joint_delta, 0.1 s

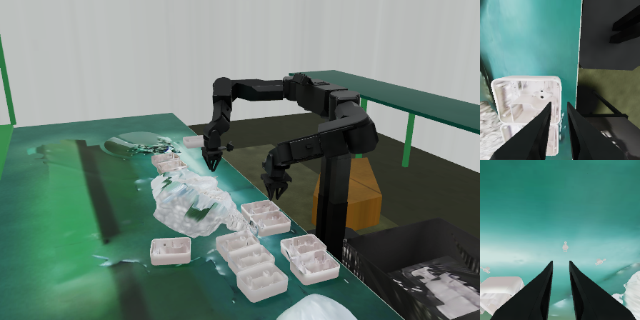R joints -88 20 109 -88 59 56 -51, 476 -97 50, 1 0 -100, -11 99 -1, 26. L joints 87 -66 -106 98 60 -51 -49, 358 318 68, 1 -17 -99, -100 -2 -1, 25. Camera 998 1680 765, -33 -88 -34, -94 35 0

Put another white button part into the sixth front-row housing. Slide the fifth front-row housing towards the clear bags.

R504490496494498508501501 L500500500500500500500501
